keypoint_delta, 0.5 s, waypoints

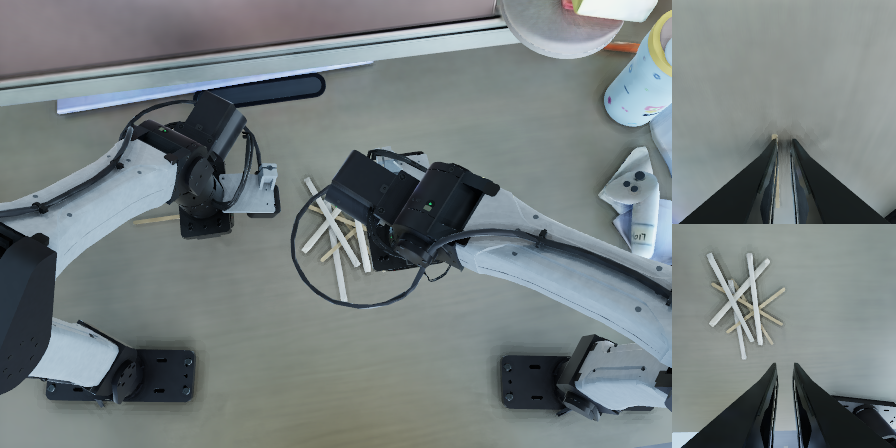R 74 741 166, -1 99 14, 99 -2 15, 19. L -189 842 232, 2 100 1, 13 1 -99, 16. Camera 856, -2 97 25, 100 2 0

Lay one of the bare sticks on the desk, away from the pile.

R451542494504502479495503479 L482471501500499505501499496
